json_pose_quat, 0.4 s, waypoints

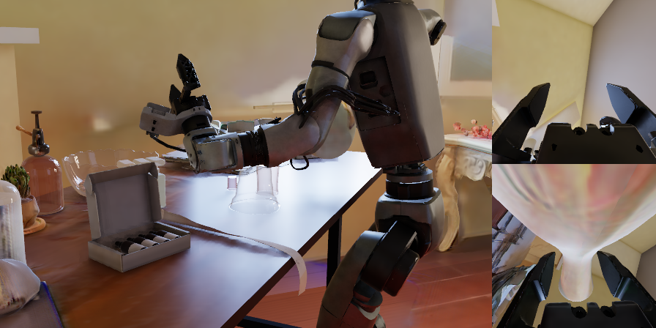R 209 -172 179, 70 72 -5, -31 36 88, 58. L 275 251 254, 60 -30 74, -60 45 66, 81. Camera -380 1044 308, 53 -82 -21, -84 -54 1
{"right": {"position": [0.209, -0.172, 0.179], "rotation": [0.408, 0.099, 0.717, 0.557], "gripper": 0.058}, "left": {"position": [0.275, 0.251, 0.254], "rotation": [0.827, 0.291, 0.207, 0.434], "gripper": 0.081}}

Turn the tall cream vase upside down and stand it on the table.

{"right": {"position": [0.211, -0.158, 0.174], "rotation": [0.330, 0.244, 0.671, 0.618], "gripper": 0.017}, "left": {"rotation": [0.827, 0.291, 0.206, 0.434], "gripper": 0.082}}
